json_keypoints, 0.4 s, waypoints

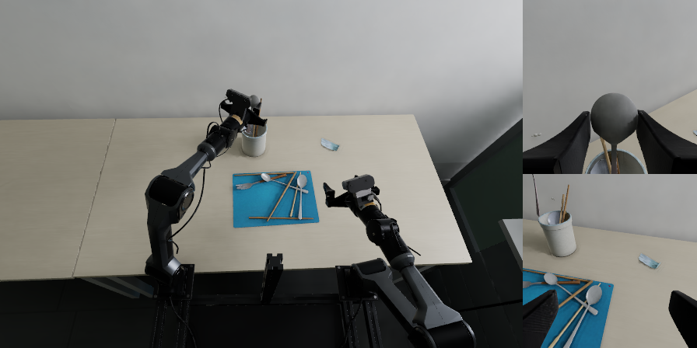R 252 -233 245, 87 23 -44, 26 -97 1, 100. L 539 51 292, 88 -41 -24, -44 -90 -6, 42. Camera -188 39 1046, 51 -2 -86, 0 -100 2
{"right": {"points": [147.2, -260.5, 297.6, 235.9, -174.8, 244.9, 267.1, -290.4, 245.5]}, "left": {"points": [433.5, 101.0, 321.2, 525.2, 23.5, 290.6, 552.4, 79.0, 294.1]}}

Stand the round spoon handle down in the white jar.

{"right": {"points": [147.0, -260.7, 297.4, 235.9, -175.0, 244.9, 267.0, -290.7, 245.4]}, "left": {"points": [448.9, 98.7, 230.6, 552.0, 40.5, 208.6, 560.5, 58.6, 209.8]}}
